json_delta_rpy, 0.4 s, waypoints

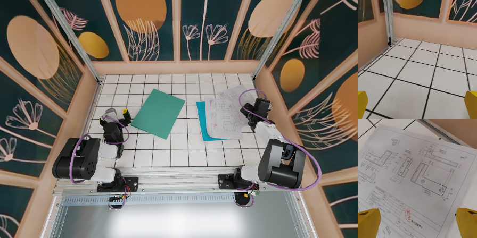R 357 -428 105, 67 -33 -66, -61 -76 -24, 71. L 353 342 124, 96 27 -12, 28 -96 6, 93. Camera -106 -2 845, 50 -1 -87, -2 -100 0

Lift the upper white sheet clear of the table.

{"right": {"position": {"x": -7.2, "y": -32.4, "z": -26.2}, "rotation": {"roll": 14.4, "pitch": 21.4, "yaw": -8.7}, "grip": 0.65}}
